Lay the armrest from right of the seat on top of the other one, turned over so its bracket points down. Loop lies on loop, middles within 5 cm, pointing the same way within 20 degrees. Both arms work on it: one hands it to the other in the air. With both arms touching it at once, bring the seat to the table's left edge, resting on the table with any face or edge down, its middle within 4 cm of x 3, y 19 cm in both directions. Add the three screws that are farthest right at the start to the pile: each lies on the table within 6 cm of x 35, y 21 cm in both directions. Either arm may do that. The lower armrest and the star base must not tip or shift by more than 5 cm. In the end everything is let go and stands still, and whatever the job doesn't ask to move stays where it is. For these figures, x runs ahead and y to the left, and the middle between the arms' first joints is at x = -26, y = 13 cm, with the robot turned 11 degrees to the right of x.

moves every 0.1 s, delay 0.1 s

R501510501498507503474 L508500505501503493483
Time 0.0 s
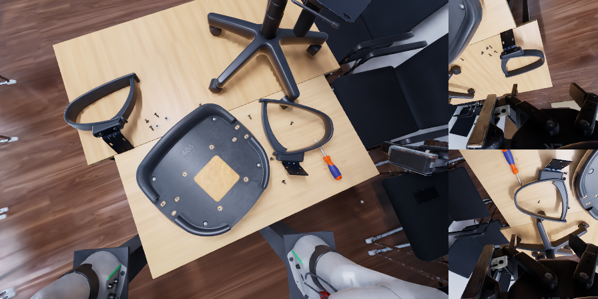C580 R597590269498589545400501494088e593546121 L376585259498587549400502493088e399546110

R502519502496514506474 L517501510502507486483
R503528503494520509474 L525501514503510480483
R504532505493524511489 L530500518504513477500
R505533507493525511500 L531498521504513476500
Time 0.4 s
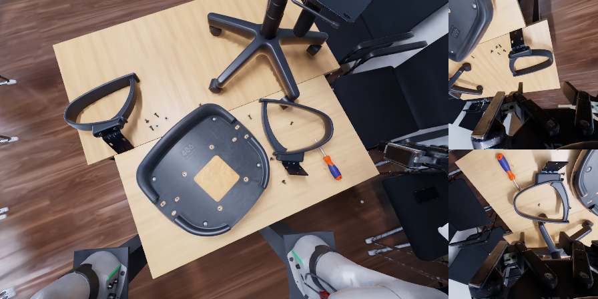C580 R597595269498591542400495505062e592544122 L379586260511586550401514498071e395546110

R505533508493526511500 L531497522505513476500
R505533508493526510500 L531496523505513476500
R505532508493526511500 L530495523505513476500
R504532508493526511500 L529494522505512476500
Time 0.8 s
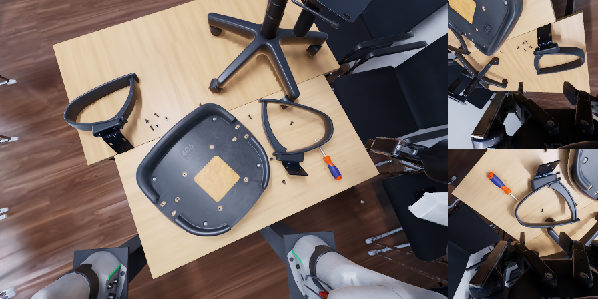C580 R598605270497594535406486530062e588539128 L388587265537578550408537511071e382544113

R504532508494525511500 L528494522504512477500
R504532508494525511500 L528494522504512477500
R504532508493526510500 L528494523505512477500
R505532507493526510500 L528494523505511477500
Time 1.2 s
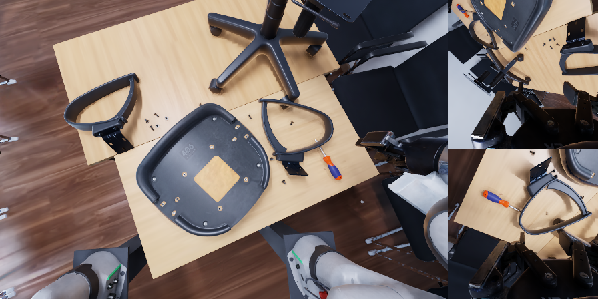C580 R598615271494595529417479552062e585533135 L397587269561564546421558523071e368543119

R505532508493526510500 L527494523505511477500
R505533508493526511500 L527494523505511477500
R505533508493526511500 L526493523505511477500
R504535508493526511500 L526493523505511477500
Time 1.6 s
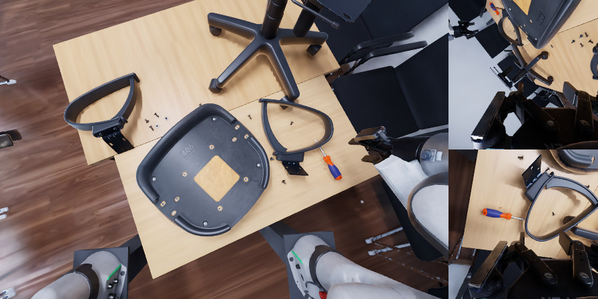C580 R599624272490597524435476572062e584528144 L405587274579546540441573533071e354543128

R504537508493525511500 L526494523505510477500
R501542510494522509500 L524494521504510479500
R500547511495518507500 L523494519504509480500
R499545511496514505500 L519493517504507483500
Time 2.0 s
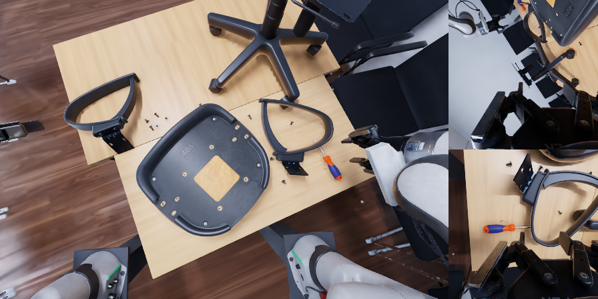C580 R600635274485597520456475586062e585523155 L413587278591525532463583541071e340546141

R496546511497510503500 L518491515504507483500
R492546512498507502500 L518489513504508482500e474515538
R489543512499504502500 L517487511504508483500e476517535
R488545512 L517486511505508481500
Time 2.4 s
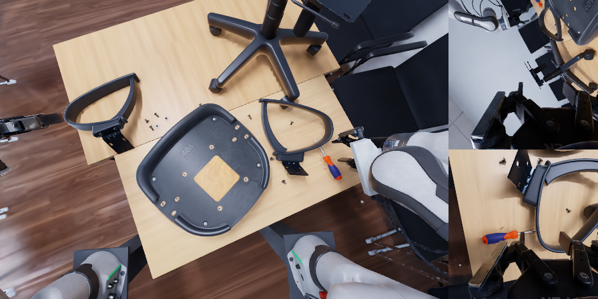C580 R600648276484597519465477591062e588519169 L419588283596511525478587545071e333549153

R490544512 L517485511505507481500
R493541511 L516484510505507481500
R497531509 L512483507504505484500
R499518509 L512482508504506482500
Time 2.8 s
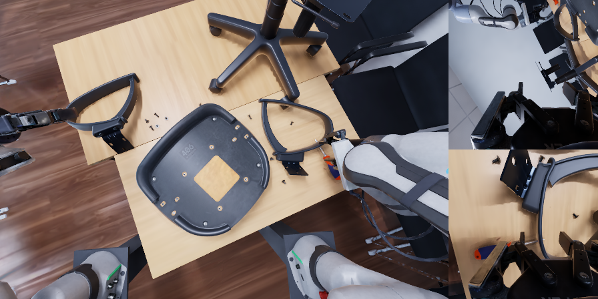C580 R596661277483597518467477592062e590518184 L424589286598498518493588547071e327553164

R501507509 L513482508505506481500
R501500508 L513483509505506480500
R501497507 L510485508504504484500
R500497505 L509484507503504485500
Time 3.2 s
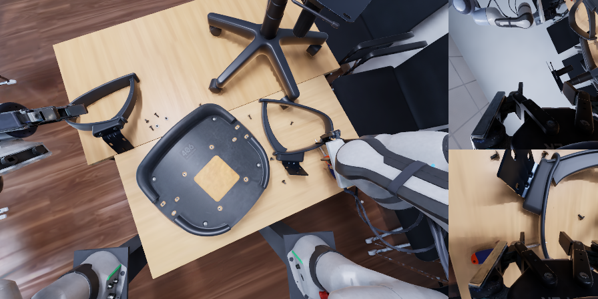C580 R596664278483597517467478592062e590518190 L428589287598486512506587549071e323559172

R500497505 L507483506503503486500
R500498504 L506484506503503486500
R500499503 L506485507503503486500
L507486507503503485500
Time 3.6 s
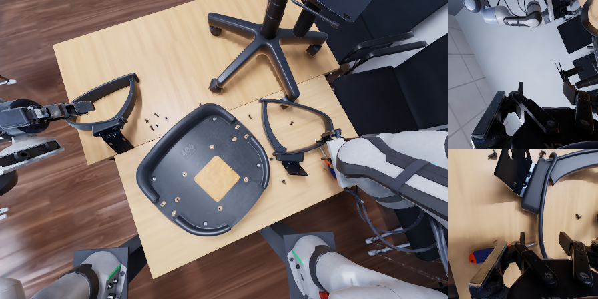C580 R596664279483597518467477591062e591518190 L430588289597478508516586549071e320565179

L507486507503503486500
L504486506503502488500
L501486504502501490500
L499486503502500492500
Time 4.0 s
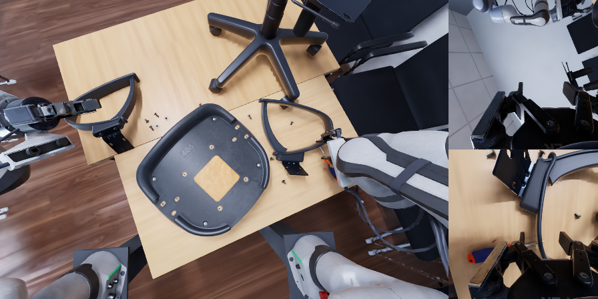C580 R596664280483597519467476591062e591518190 L433588290596471504523584549071e319569184

L498487501502499494500
L498488501502499494500
L498488501502499495500
L498489501502499495500
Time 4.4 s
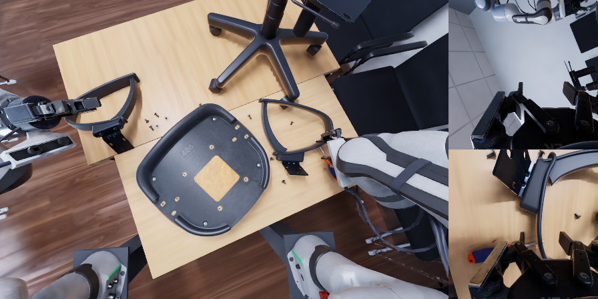C580 R596664280483597519467476591062e591518190 L433587291595469504525583550071e318571185

L499491500501500496500
L500494500
L501497500
hold
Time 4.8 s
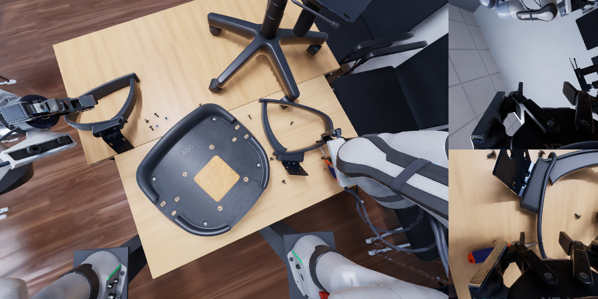C580 R596664280483597519467476591062e591518190 L432585291593464504529581551071e318574185

hold
L502501500
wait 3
L500502501
L500502501
L500502501
L501502500
L501502500
L501502500
R498510503 L501502500
R496520505 L501502500
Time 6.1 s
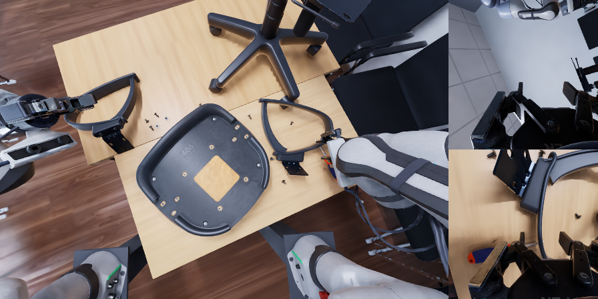C580 R596664280483597519467476591062e590519191 L432584291593464503530581551071e317574185

R494529507501500500500 L501502500
R495533508 L501502500
R497531508
R499526508
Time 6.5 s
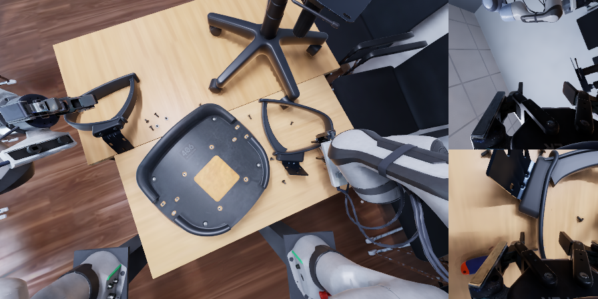C580 R594670281482596521468474591062e589520199 L432584291593465503529581551071e318574185

R499520507
R498515506
R497510505
R496508504
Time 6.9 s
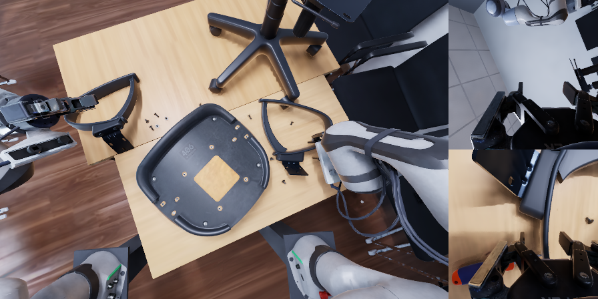C580 R595677282483596520467475591062e588522208 L432585291594465503528581551071e318573185

R495508504
R495507503
R496508503
R496507503
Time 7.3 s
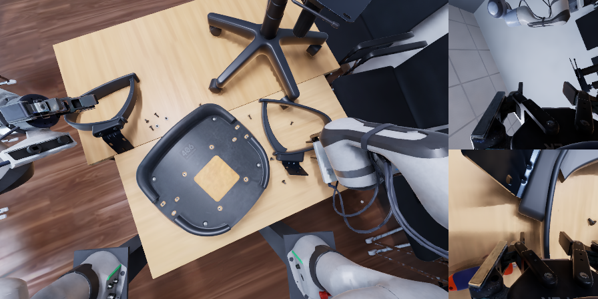C580 R594679283482596520467475591062e587524212 L432585291594465503528581551071e318573185

R497505503
R498503502
R498501502
R498500501
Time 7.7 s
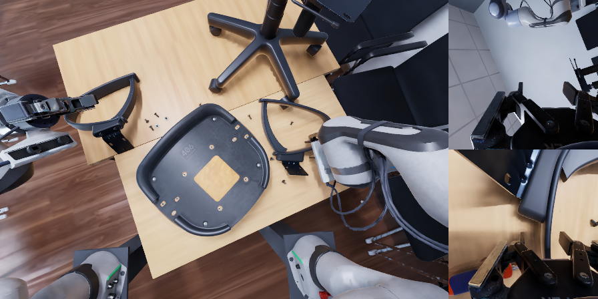C580 R594681283483597520467476591062e587525214 L432585291594465503528581551071e318573185

R498499501500500500460
R498499501500500500460
R499499500500500500460
R500499500500500500460
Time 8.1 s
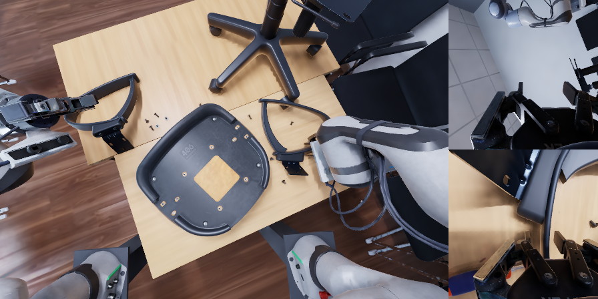C580 R593681284483597520467475591038e586525214 L432585291594465503529581551071e318573185

R501500500500501500471
R501500500500501500479
R501500499500501500486
R501500499500501500486
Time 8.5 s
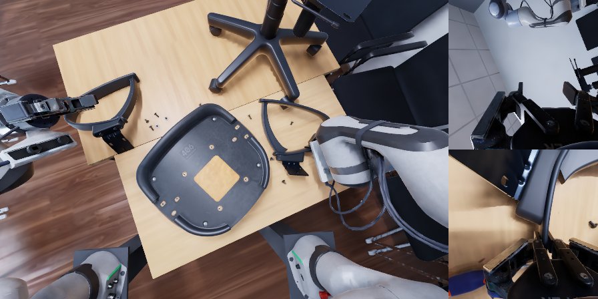C580 R593680284483596520466475591014e586525214 L432585291594465503529581551071e318573185

R501500499500501500486
hold
hold
hold
hold
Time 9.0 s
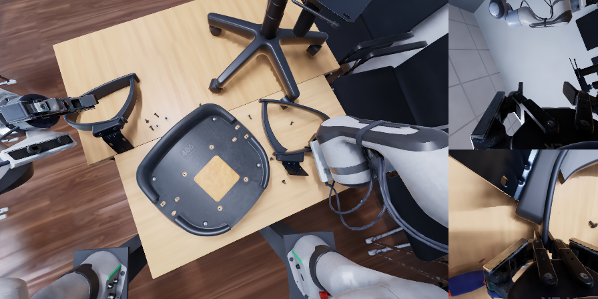C580 R593680284483596520467475591014e586525214 L432585291594465503529581551071e318573185

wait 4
R501491497
R502482495
R501467493500499502490
R499453491500499505490
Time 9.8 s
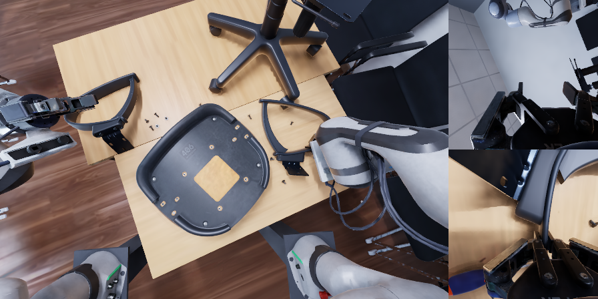C580 R594680283484597519467476591014e587524212 L432585291594465503529581551071e318573185

R496436491500498509490
R492424490500497513490
R490416490501497515490
R488413490501496516490
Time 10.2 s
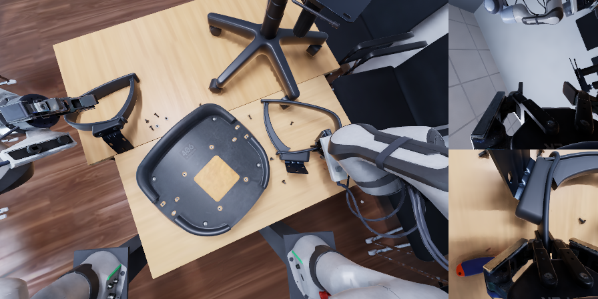C580 R594668282478596516468477592015e590520199 L432585291594465503529581551071e318573185

R478416490501495518490
R470420490500495519490
R461434493500494519490
R457445496499494518490
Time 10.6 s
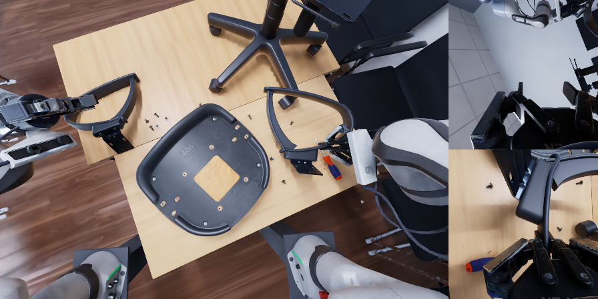C580 R589648280461591515470472591015e592518179 L432585291594465503529581551071e318573185

R459457498499495516490
R452465501499495517490
R447469503499495519490
R448471503499495518490
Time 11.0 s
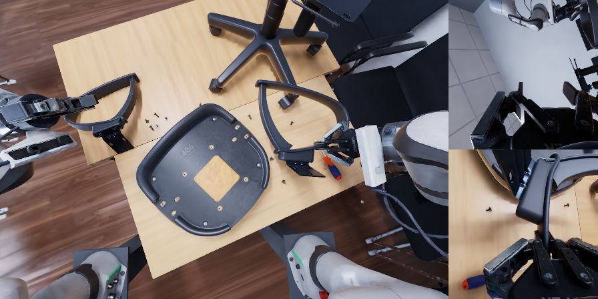C580 R578640279449585512471470591015e592519173 L432585291594465503529581551071e318573185

R447472504500494518490
R446473505500493519490
R450474506501493518490
R449475506500493519490
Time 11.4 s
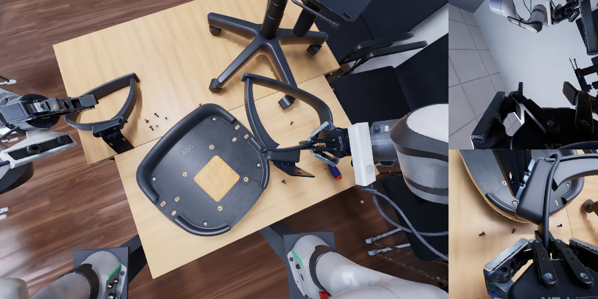C580 R564636278437577509474468591015e593518174 L432585291594465503529581551071e318573185

R448475507500493519490
R450476507500493518490
R449475507500493519490
R447474507500493519490
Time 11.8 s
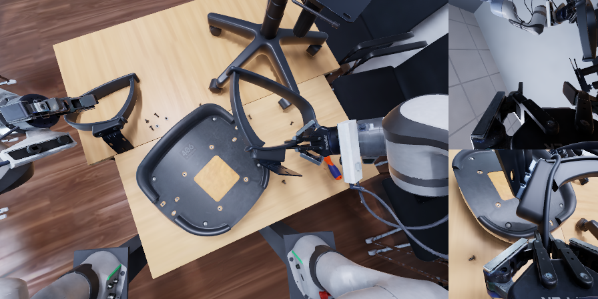C580 R551634278427568506476466591015e593518179 L432585291594465503529581551071e318573185

R450474506501493519490
R449473506501493519490
R447472506501493520490
R450473506501493519490
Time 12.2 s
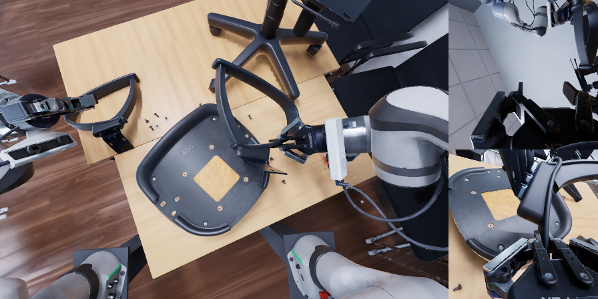C580 R538632279418557503478465591015e592518185 L432584291594465504529581551071e318573185

R448472506501493519490
R446472506501493520490
R449472505502493519490
R447472505502493519490
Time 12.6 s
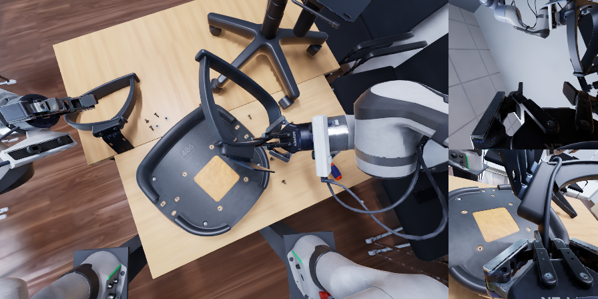C580 R525629279410544499481463591015e590519192 L432585291594465504529581551071e318573185

R445472504501493519490
R448472504501493519490
R446472503502493519490
R445472503502493520490
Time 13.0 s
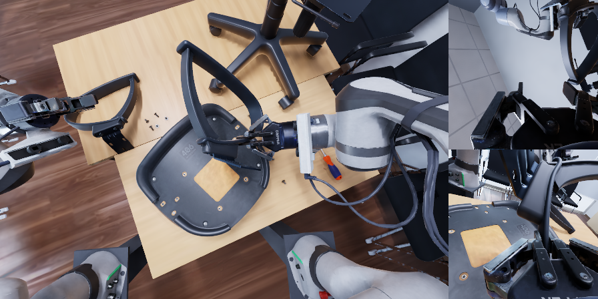C580 R512627279405531496484463591015e586520199 L432584291594465504529581551071e318573185

R449472503502493519490
R447471503502493520490
R446471503502493520490
R449471503502494520490
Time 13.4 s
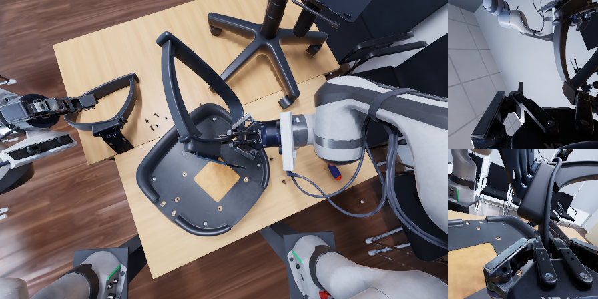C580 R499624280402517493487462592015e581523207 L432584291594465504529581551071e318573185

R448471502502493520490
R449471501502493520490
R452471501502494519490
R463474501503495515490
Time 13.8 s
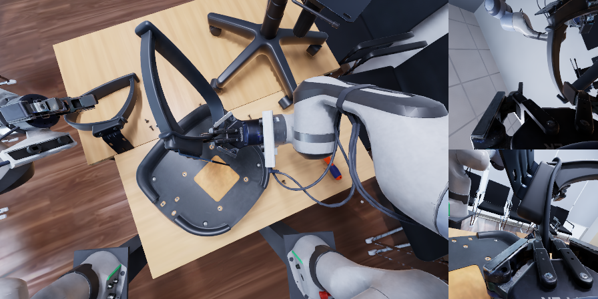C580 R486622280401503490490462592015e576526215 L432584291594465504529581551071e318573185

R468475501503495514490
R473473500503495513490
R474472500503495513490
R476473499503496512490
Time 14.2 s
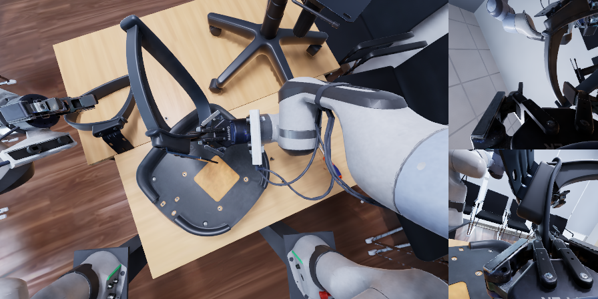C580 R478621281401495488491462592015e572530221 L432584291594465504529581551071e318573185

R478474498504496512490
R480475497504496511490
R482475496504496511490
R483475497503496510490
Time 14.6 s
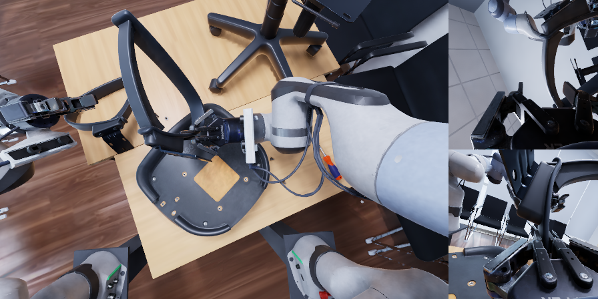C580 R474620282401490487492462592015e570532223 L432584291594465504529581551071e318573185

R483475497503496510490
R485476497504496509490
R487476496504497509490
R490477496504497508490
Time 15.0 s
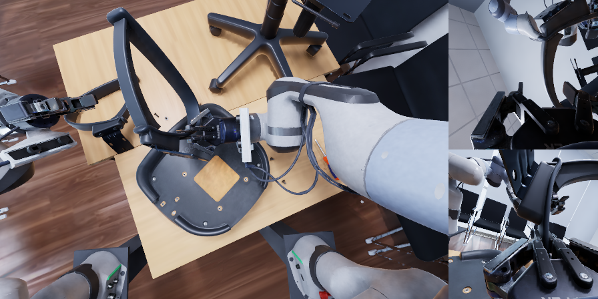C580 R471619282402487486492462592015e569533225 L432584291594465504529581551071e318573185

R492477496504497508490
R493477496504497507490
R493476496504497507490
R494480496503497506490
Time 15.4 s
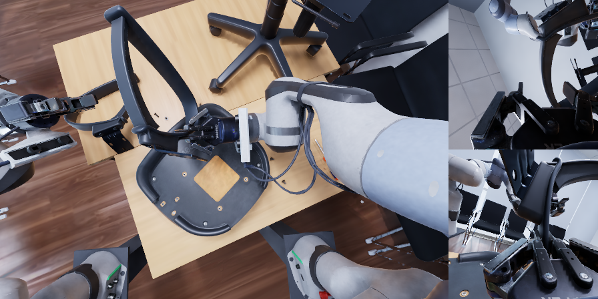C580 R470618282402485486492461592015e569534225 L432584291594465504529581551071e318573185

R496486497502498504490
R499493498
hold
R502501501
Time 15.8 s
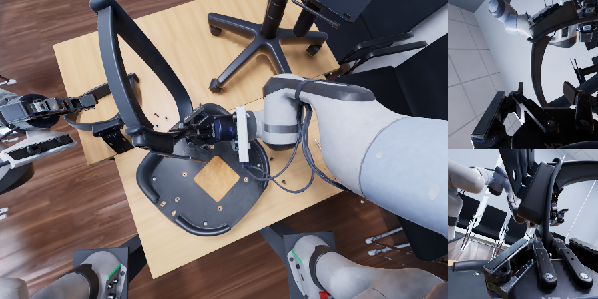C580 R468613281403481483492459591015e568534225 L432584291594465504529581551071e318573185

R502501501
hold
hold
hold
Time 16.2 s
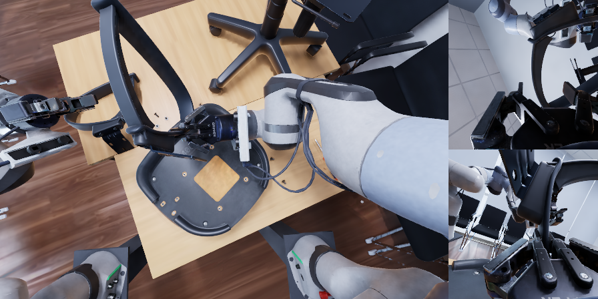C580 R469613281403481483492458591015e568534225 L432584291594465504529581551071e318573185

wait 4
L512497501500499501500
L524493502
L534489503499499502500
L541486505
L544485507498498500500
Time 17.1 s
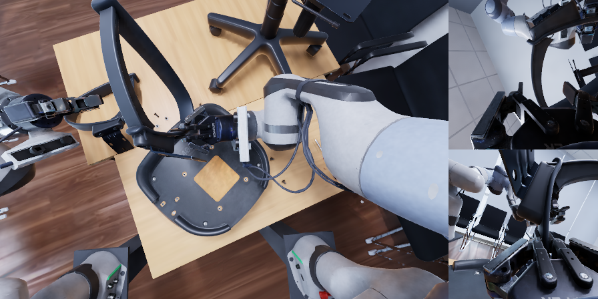C580 R469614281403481483492459591015e568534225 L438583290595468504526582551071e318573186

L545486508
L542487508499498500500
L537488507
L530490507
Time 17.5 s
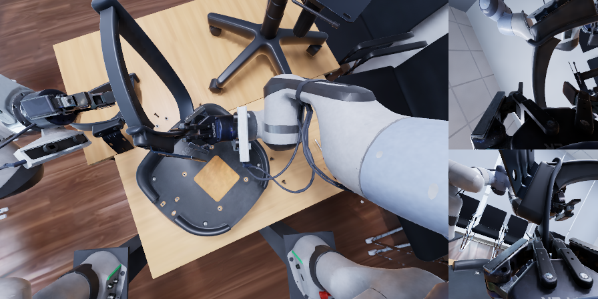C580 R469614281403481483492459591015e568534225 L450579291595470505524584549071e320571192

L520493506
L516494507
L515494508500498498500
L515493508500498498500
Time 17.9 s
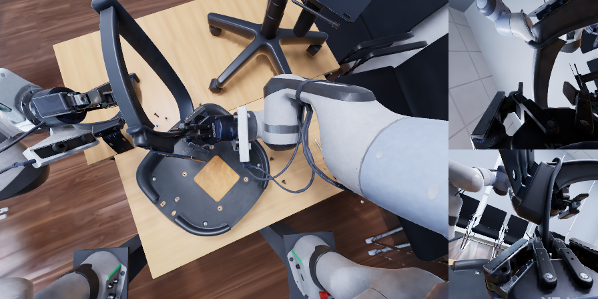C580 R469614281403481483492459591015e568534225 L456578291596471506523584549071e322571196

L514493507e503505515
L514493507e503506515
L514493507501499497500
L513493507500499496500
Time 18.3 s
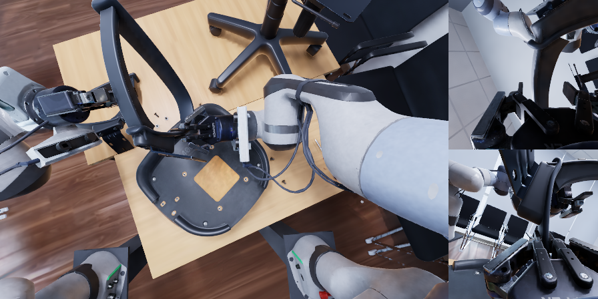C580 R469614281403481483492459591015e568534225 L458577291596472506521585549071e322570197

L513493507500499496500
L512493508500498496500
L510493508501498497500
L508493508501499497500
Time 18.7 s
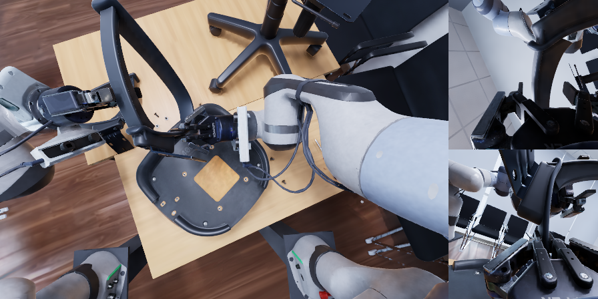C580 R469614281403481483492459591015e568534225 L461577291596472506522585548071e322571199

L506494507501499497500
L505494508501499497500
L505495508501499497460
L505495508501499497460
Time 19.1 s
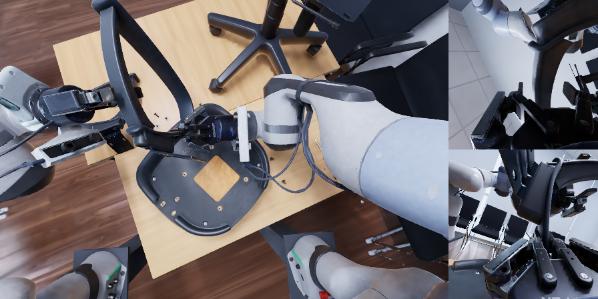C580 R469614281403481483492459591015e568534225 L461576291596472506522585549071e323571200

L505495508500499497460
L503497506500499497460
L502499505500499498461
L500501503500500499468
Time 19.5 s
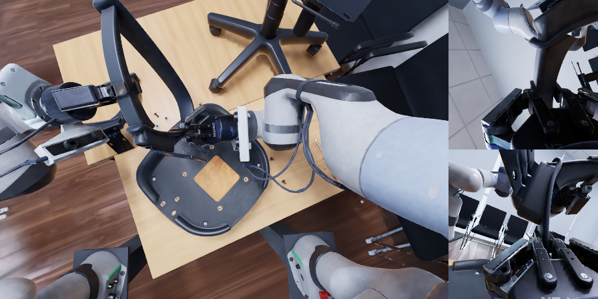C580 R469613281403481483493459591015e568534225 L462575293595470507523584549033e323572201

R499500498 L499501501500500499468
R499500497 L499501501500500500468
R499500497
R499500497
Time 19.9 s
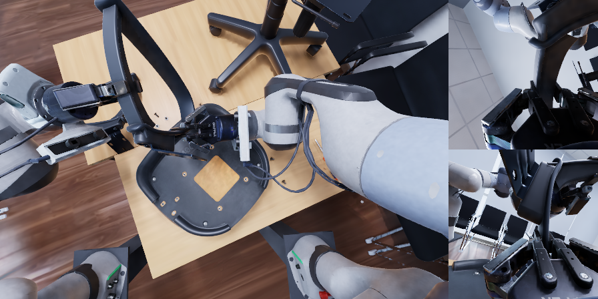C580 R469613281403480484493459591015e568534225 L462575293595469507524584549033e323573202

R499500497
R499500497
R499500497
R499500497
R499500497
R499500497
R499500497
R499500497
R499500497
R499500497
R499500497
R499501498
R500501498
R500501498
R500501498
R500501498501500499540
R500501499501500499540
R500501499501500499540
R502506502499500498537 L500497498
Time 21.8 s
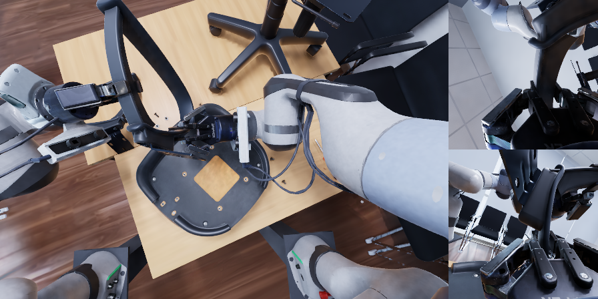C580 R468612280404480482493457590031e568533224 L462577294595469508523584549033e323573202

R505509506497501498524 L502492495
R507512508497501498512 L503491494
R506513509497501498500 L503490494
R505511509497501498500 L502491494
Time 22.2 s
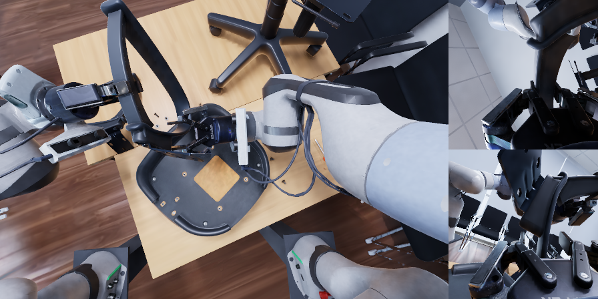C580 R468611279404480482492457590062e568532223 L462577294595470509522584549032e323572202

R503508508 L502494495
R500506505 L501497496
R498503503 L500499497
R497501502 L500500498
